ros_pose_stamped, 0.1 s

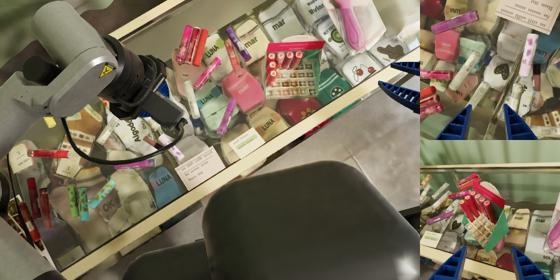R 288 -337 178, 61 64 -47, 61 -76 -23, 45. L 356 84 118, -8 -28 -96, -65 74 -17, 33. Camera 106 40 950, 18 -4 -98, -23 -97 0
right_pose: {position: {x: 0.2881, y: -0.3374, z: 0.1784}, orientation: {x: -0.825, y: -0.229, z: -0.444, w: 0.264}}
right_gripper: {position: 0.0454}
left_pose: {position: {x: 0.3560, y: 0.0842, z: 0.1182}, orientation: {x: 0.340, y: -0.929, z: 0.121, w: 0.085}}
left_gripper: {position: 0.0327}

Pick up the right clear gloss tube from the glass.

right_pose: {position: {x: 0.2957, y: -0.3251, z: 0.1711}, orientation: {x: -0.813, y: -0.240, z: -0.445, w: 0.288}}
right_gripper: {position: 0.0445}
left_pose: {position: {x: 0.3594, y: 0.0513, z: 0.1029}, orientation: {x: 0.223, y: -0.972, z: 0.061, w: 0.031}}
left_gripper: {position: 0.0322}
